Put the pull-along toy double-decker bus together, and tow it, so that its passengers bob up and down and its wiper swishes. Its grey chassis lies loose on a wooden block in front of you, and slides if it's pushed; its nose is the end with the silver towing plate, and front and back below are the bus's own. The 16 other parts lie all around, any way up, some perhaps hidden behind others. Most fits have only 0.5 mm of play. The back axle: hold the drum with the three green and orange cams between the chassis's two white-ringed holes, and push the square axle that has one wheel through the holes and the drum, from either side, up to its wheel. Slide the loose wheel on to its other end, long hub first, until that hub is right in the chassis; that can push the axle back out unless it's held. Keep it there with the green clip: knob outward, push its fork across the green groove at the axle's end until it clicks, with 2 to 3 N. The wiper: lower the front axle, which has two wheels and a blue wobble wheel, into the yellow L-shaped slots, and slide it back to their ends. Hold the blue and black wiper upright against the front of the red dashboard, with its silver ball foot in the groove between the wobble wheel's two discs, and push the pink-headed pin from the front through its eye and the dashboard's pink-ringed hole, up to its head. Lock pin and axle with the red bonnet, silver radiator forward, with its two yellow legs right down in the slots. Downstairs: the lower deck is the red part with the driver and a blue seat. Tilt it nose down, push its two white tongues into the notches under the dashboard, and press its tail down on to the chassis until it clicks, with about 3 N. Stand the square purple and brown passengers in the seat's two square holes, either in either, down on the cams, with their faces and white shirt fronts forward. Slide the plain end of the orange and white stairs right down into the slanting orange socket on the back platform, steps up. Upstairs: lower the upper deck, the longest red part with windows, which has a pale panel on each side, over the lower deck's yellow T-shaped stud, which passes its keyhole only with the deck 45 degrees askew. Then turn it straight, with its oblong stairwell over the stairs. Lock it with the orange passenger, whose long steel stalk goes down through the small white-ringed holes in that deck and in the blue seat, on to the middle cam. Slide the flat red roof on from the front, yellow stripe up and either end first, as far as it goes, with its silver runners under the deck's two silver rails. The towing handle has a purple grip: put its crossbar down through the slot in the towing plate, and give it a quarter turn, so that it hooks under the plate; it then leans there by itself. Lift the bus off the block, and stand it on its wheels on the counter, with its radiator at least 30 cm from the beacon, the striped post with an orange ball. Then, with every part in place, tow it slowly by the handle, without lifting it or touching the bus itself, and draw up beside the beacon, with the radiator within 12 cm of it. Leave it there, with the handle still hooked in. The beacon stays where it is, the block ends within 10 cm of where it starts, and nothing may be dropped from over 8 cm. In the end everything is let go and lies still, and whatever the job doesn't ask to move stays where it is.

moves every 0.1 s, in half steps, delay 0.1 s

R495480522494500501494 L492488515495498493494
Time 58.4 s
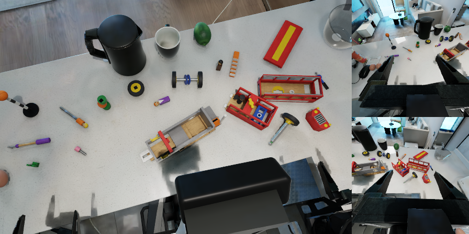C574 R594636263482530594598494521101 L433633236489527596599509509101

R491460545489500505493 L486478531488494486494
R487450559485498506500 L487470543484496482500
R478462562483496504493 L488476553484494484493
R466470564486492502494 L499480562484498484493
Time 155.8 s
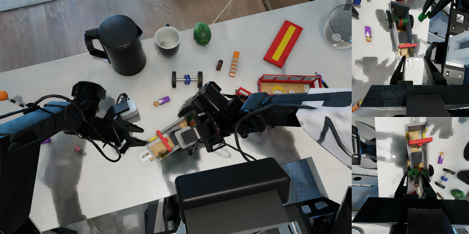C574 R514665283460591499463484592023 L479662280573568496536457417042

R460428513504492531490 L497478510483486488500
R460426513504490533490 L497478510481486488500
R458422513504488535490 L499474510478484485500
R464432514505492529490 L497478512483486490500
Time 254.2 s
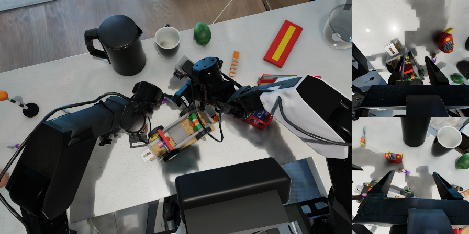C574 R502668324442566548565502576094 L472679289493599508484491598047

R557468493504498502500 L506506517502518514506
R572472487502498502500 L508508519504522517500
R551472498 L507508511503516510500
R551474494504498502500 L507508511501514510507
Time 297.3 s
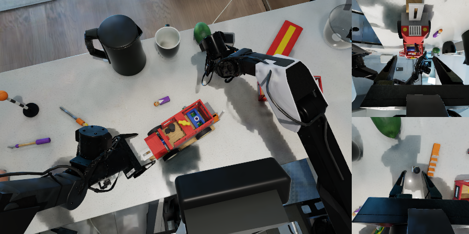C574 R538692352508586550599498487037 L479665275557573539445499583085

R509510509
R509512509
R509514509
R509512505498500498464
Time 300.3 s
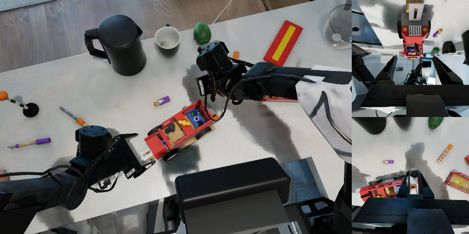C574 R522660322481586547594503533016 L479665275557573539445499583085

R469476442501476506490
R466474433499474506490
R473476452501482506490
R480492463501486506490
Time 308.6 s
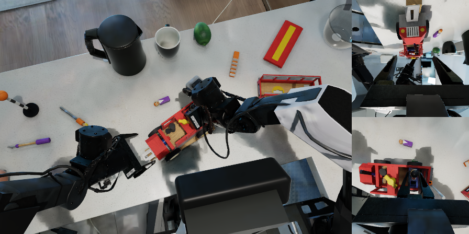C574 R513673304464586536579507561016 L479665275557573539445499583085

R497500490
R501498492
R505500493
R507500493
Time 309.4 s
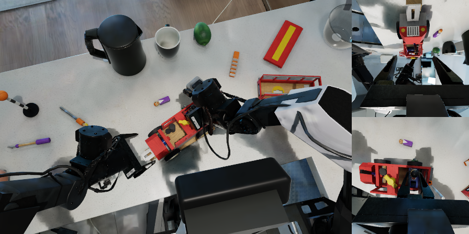C574 R514673303464586536579508561016 L479665275557573539445499583085

R498512502
R500512502
R500512498
R502512498
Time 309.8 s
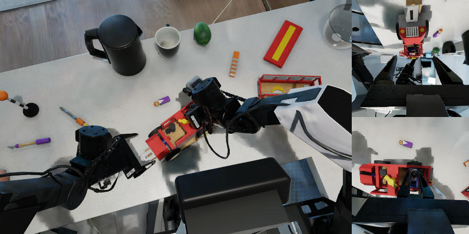C574 R513673304463586537579508561016 L479665275557573539445499583085

R502512498
R502512498
R502512498
R502512498
R502512496
R502512496
R502512496
R502512496
R502512496
R502512496
R499506494
R497500490
R493490491500498500490
R493482493
R491476495
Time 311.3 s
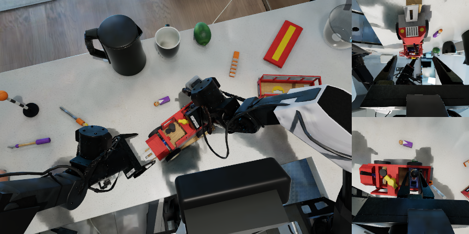C574 R513673304464586536579507561016 L479665275557573539445499583085

R489470495
R490474497
R492478501
R496486503
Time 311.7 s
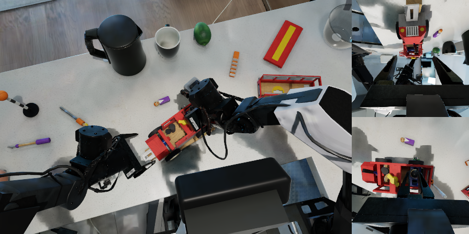C574 R513673302465587534578507562016 L479665275557573539445499583085

R496492503
R498498504
R500498502
R500496502
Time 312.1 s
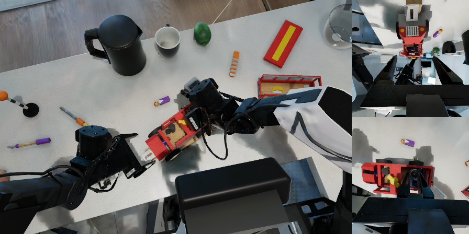C574 R512673302464586535578507562016 L479665275557573539445499583085

R500492502
R500492502
R500492502
R500492502
R498492504
R498492502
R498492502
R500494502
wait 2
R505494505502498498490
R511490507
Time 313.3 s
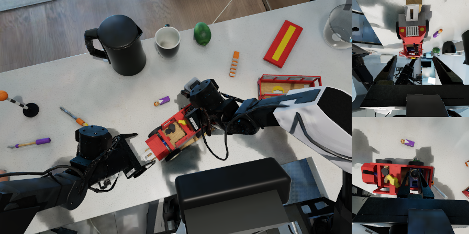C574 R512673302464586535578507562016 L479665275557573539445499583085

R509490507
R503490506
R500496502
hold
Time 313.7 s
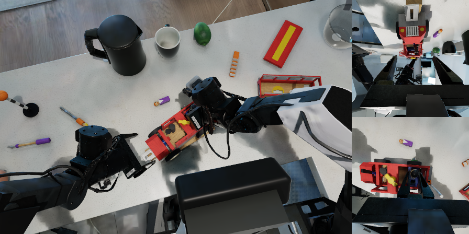C574 R514672303464586536578506562016 L479665275557573539445499583085

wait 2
R500502500
R498506500500498502490
R498506500
R500504500
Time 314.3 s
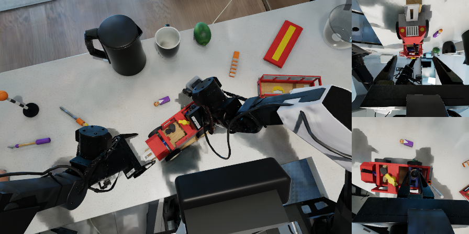C574 R514672303463586536577507563016 L479665275557573539445499583085

R500506500
R500508500
R500508500
R500508500
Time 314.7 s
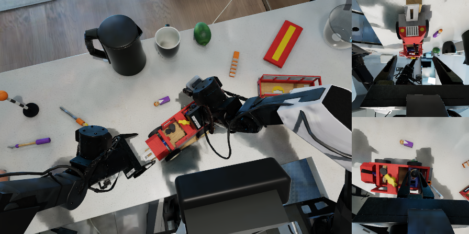C574 R514672304463586536577507563016 L479665275557573539445499583085

R500510498
R500514498
R500516498
R500516498
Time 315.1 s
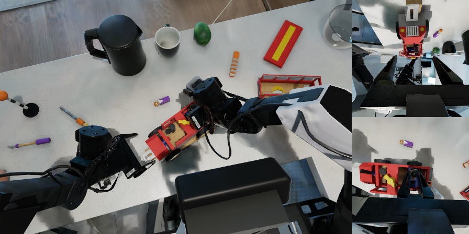C574 R514673304463585536577507563016 L479665275557573539445499583085

R500512498
R500512498
R500512498
R500512498
R500512498
R502512496
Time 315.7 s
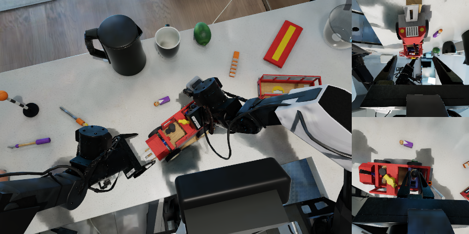C574 R513673304462585537577507563016 L479665275557573539445499583085

R502512496
R502512496
R503510494
R503510494
R502510496
R502510496
R502510496
R502510496
R502510496
R499500492
R495490489500500500490
R497490488
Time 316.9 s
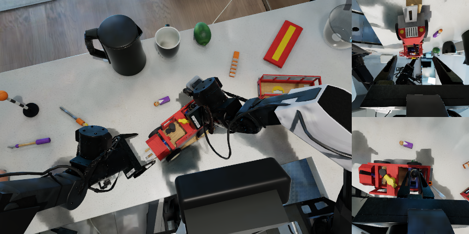C574 R513673304462585537577507563016 L479665275557573539445499583085

R500490486
R502492486
R504492486
R504490497
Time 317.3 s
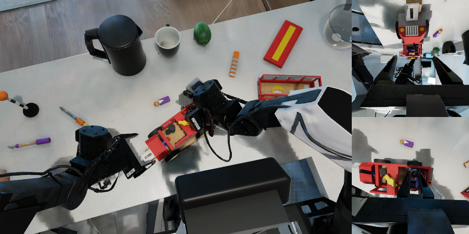C574 R513673303462585537577507563016 L479665275557573539445499583085

R505488505
R505492507
R505496505498500498490
R505496509
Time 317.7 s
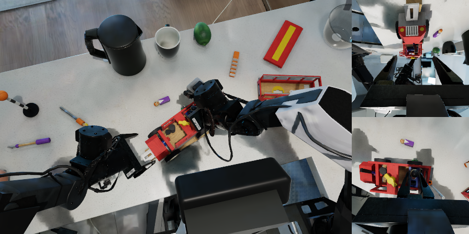C574 R514673303462585536577508563016 L479665275557573539445499583085

R503496510
R497496508
R493496505
R492496503
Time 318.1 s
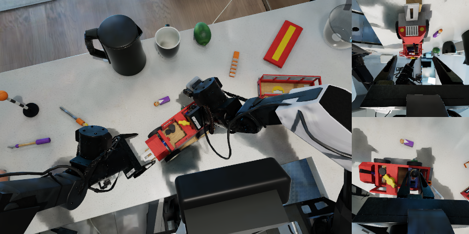C574 R514673304462586535577508564016 L479665275557573539445499583085

R492498501
R492498499
R490498497
R491500493
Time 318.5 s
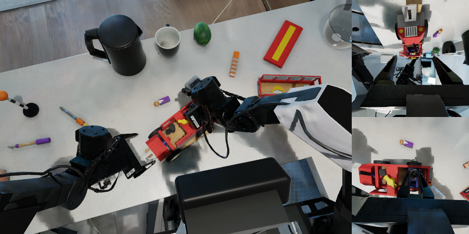C574 R513673304463586536577507563016 L479665275557573539445499583085

R491502489
R492498487
R492494485500500504490
R494496485
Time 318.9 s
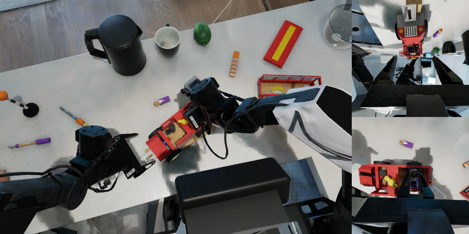C574 R512673304464586537578506562016 L479665275557573539445499583085

R498496484
R502496486
R505496489
R509496491
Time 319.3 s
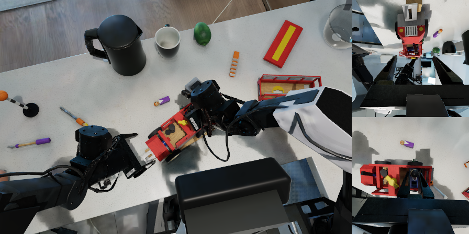C574 R512673303462585537578507562016 L479665275557573539445499583085

R511498493
R506500497
R506504501
R504506502500500496490
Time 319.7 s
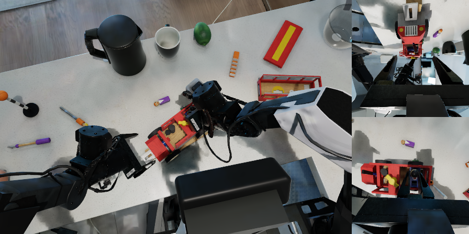C574 R513673302461585537578508563016 L479665275557573539445499583085

R503508504
R504508502
R504508500
R504508500
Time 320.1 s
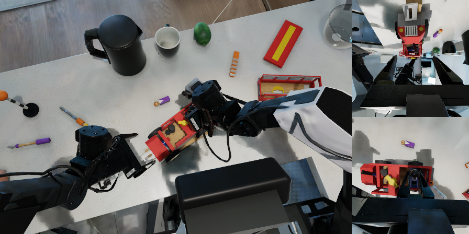C574 R512673303461584537577508563016 L479665275557573539445499583085

R504508500
R504508500
R504508500
R504508500
R504508500
R504508500
R506508501
R504508500
R504508500
R506508501
R506494503498498498490
R507482505
R509474505500498498490
R509466507502496500490
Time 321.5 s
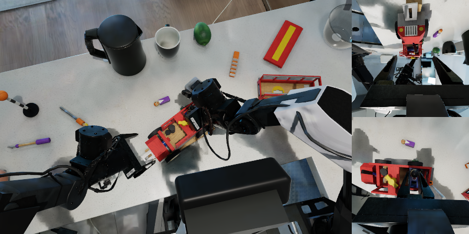C574 R513673303462586535576508564016 L479665275557573539445499583085

R505470507
R503474508
R499482506
R500488504
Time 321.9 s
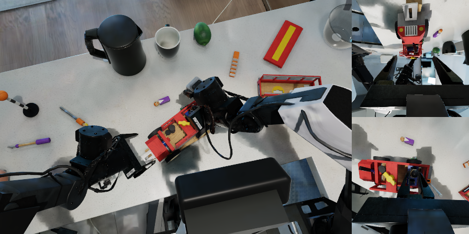C574 R514673303463587534575507565016 L479665275557573539445499583085

R500494504502502502490
R498494504
R497488506
R499490506
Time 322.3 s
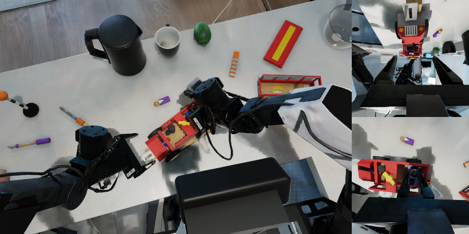C574 R515673303463586534575507565016 L479665275557573539445499583085

R499488506
R500488504
R500488504
R500488504
R500488504
R500492504
R498494502
R498494502
R498494502
hold
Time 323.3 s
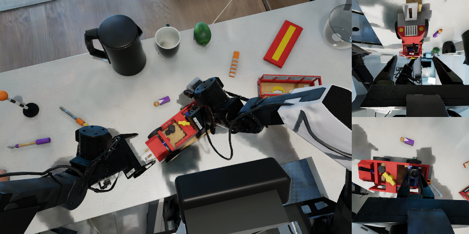C574 R514673303462586534575507565016 L479665275557573539445499583085

hold
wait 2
R496498498502502502490
R490496497504502502490
R490496497
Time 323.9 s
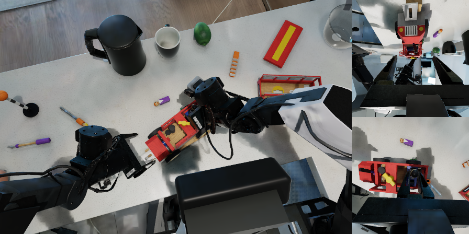C574 R514672303463586536576507564016 L479665275557573539445499583085

R493498495
hold
hold
hold
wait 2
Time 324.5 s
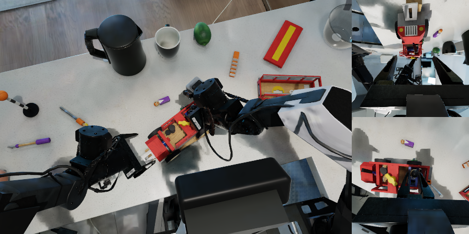C574 R513672303462585536576507564016 L479665275557573539445499583085

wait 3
R502506502
R504510502
R504508502
R504504502
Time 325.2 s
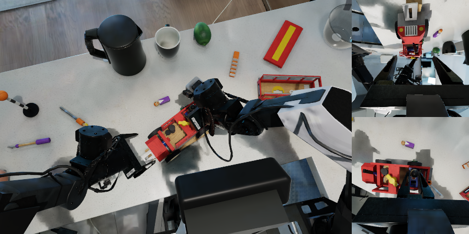C574 R513671303461584537576507564016 L479665275557573539445499583085

R504506502
R504508500
R504510500
R506512501
R504514502
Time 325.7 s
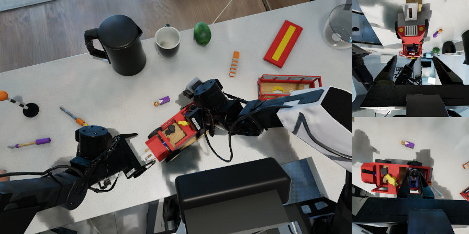C574 R513672303461584537576507564016 L479665275557573539445499583085

R504514502
R504514500
R506516501
R506514501
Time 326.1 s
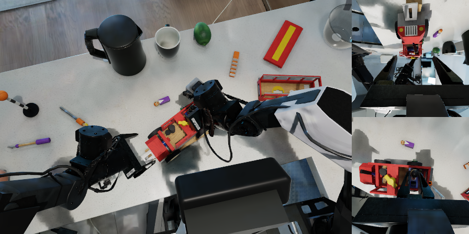C574 R513673303461584537576507564016 L479665275557573539445499583085

R506514501
R506514499
R506514499
R506514499
R506514499
R506514499
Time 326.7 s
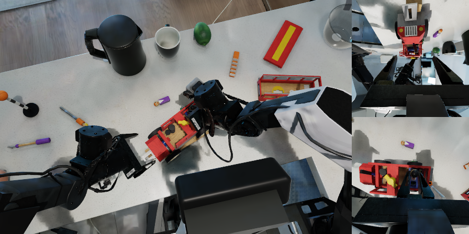C574 R513673303460584538576507564016 L479665275557573539445499583085

R506512499
R506512499
R506512497
R506510499
R506512497
R504512497
R506512497
R504510497
R504510497
R504512497
R503502494
R501494492498500500490
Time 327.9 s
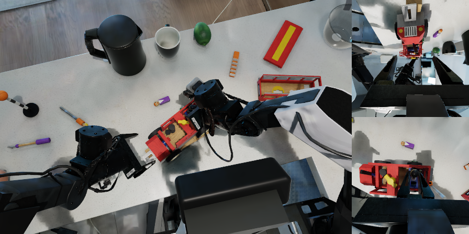C574 R513673304460584538576508564016 L479665275557573539445499583085

R505494495
R508494497500500500490
R508496499
R508498503
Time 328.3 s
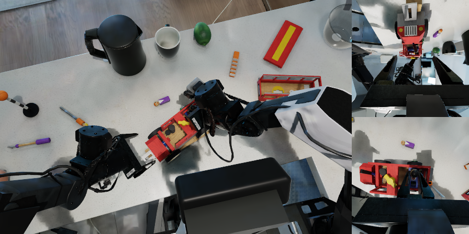C574 R513673303460584537576508564016 L479665275557573539445499583085

R505498505
R503498506
R499496506
R496496503
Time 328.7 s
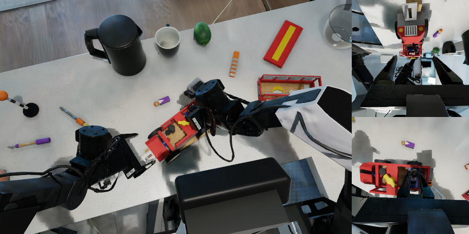C574 R513673303459584537576509565016 L479665275557573539445499583085

R494498501
R492498499
R493498495
R493496493
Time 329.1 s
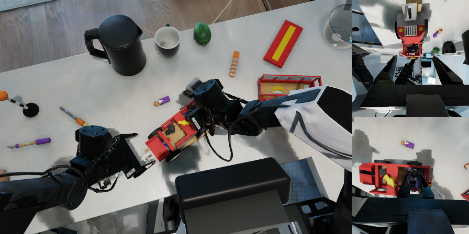C574 R513673303460584537576508564016 L479665275557573539445499583085

R495496491
R497496490
R501498492
R507498493
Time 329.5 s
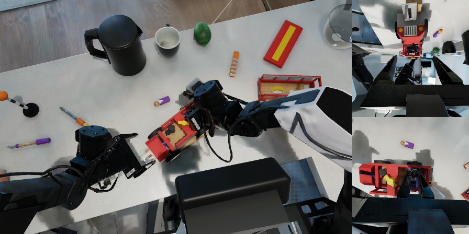C574 R513673303461584538577507564016 L479665275557573539445499583085

R509498495
R509498495
R506500499
R506504501
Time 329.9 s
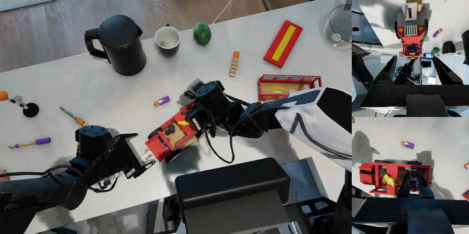C574 R513673303459583538576508564016 L479665275557573539445499583085

R502506502
R500508502
R500508500
R502508500
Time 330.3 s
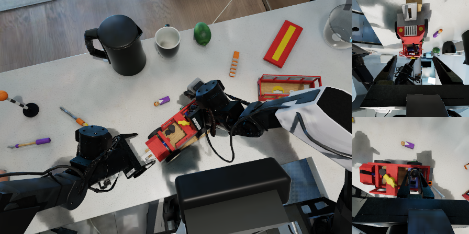C574 R513673303459583538576508564016 L479665275557573539445499583085

R502508500
R502508500
R502508500
R502508500
R502508500
R502508498
R502508498
R502508498
R502508498
R502508500
R502508498
R500504496498498496490 L497498512514510504500
R497498494497496496490 L493496523525520507500
R497488496 L497496528529522510500
R498478498500496500490 L503498525527520509500
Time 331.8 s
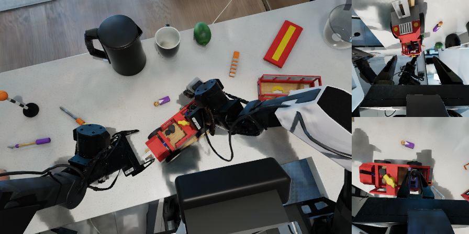C574 R513673303460584536576508565016 L479664277559570541454487588085

R498478498 L507496523529522510500
R496480498 L507496523529522510500
R500492498 L507498523529522510500
R502500500500500500490 L507498523529522510500
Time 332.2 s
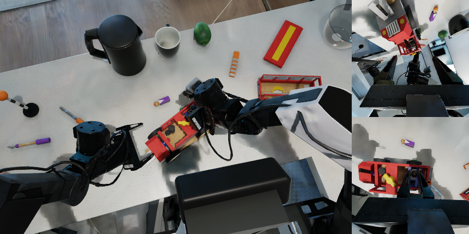C574 R513673303461585536575507566016 L481663281561565546470465589085

L505498523529522510500
R502494500 L505496525529522510500
R500492500 L503496525529522510500
R500492500 L505496525529522510500
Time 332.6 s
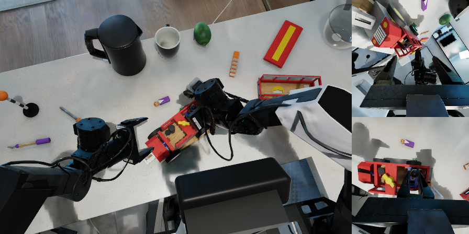C574 R514673303461585536575507566016 L483662285565559548489445583085

R500492500 L503498525529522510500
R500492500 L503498527529522510500
R500492500 L503498527529520512500
R500492498 L503498525529520512500
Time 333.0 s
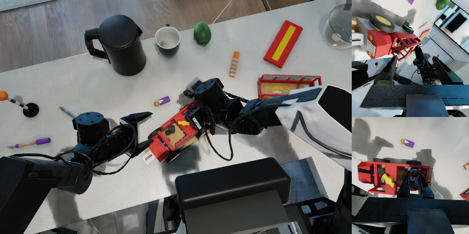C574 R514673303461585536575507566016 L484661289569554548507428570085

R500494498 L503498523529522510500
L501500524529520510500
L499502524529520512500
L501502522531520512500
